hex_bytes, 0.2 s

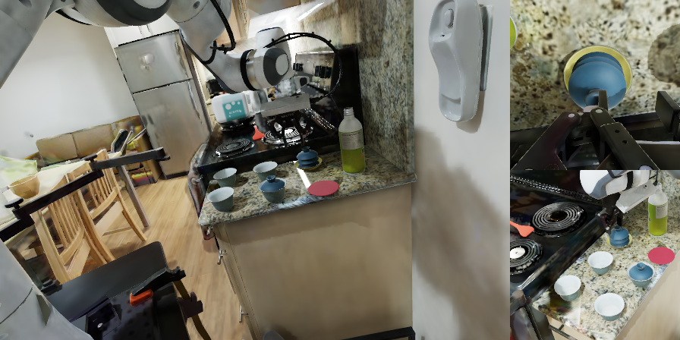R 63 292 843, 4 99 13, -98 1 18, 50. Camera 393, -9 38 92, 97 23 0

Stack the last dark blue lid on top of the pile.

A6A8F87B48067D78036F6
